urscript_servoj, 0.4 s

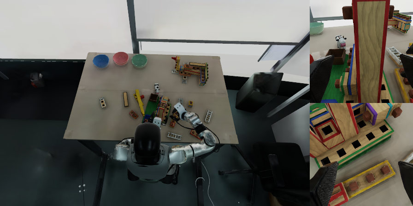R joints -44 -73 39 -8 65 39 21, 327 -152 82, 50 51 -70, 71 -70 -1, 74. L joints -30 12 -61 -21 -25 22 63, 293 -56 130, 97 -25 -1, -25 -97 -1, 81. Camera -180 -18 1139, 48 0 -88, 4 -100 2
servoj([-0.7703, -1.2808, 0.6856, -0.1478, 1.1368, 0.6775, 0.3641]) # right
rq_move(24) # right
servoj([-0.5191, 0.2094, -1.0621, -0.3658, -0.4324, 0.3827, 1.0933]) # left
rq_move(3) # left

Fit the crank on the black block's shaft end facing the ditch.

rq_move(20) # right
servoj([-0.5391, 0.4967, -0.7775, -0.8360, -0.9530, 0.7438, 0.9944]) # left
rq_move(0) # left
